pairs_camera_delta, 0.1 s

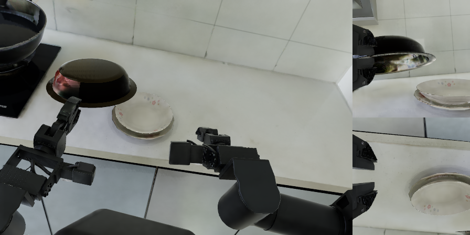R 67 74 834, -23 -5 97, 8 -100 -4, 21. L -270 -31 772, 19 -68 71, -28 66 70, 4. Camera 703, 19 -69 -70

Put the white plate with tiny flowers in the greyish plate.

R: position x=+35 y=+0 z=-5 rotation rx=+0.8 ry=+2.3 rz=+3.5 grip=+1 | L: position x=+37 y=+2 z=+3 rotation rx=-2.0 ry=+0.7 rz=+3.7 grip=-4
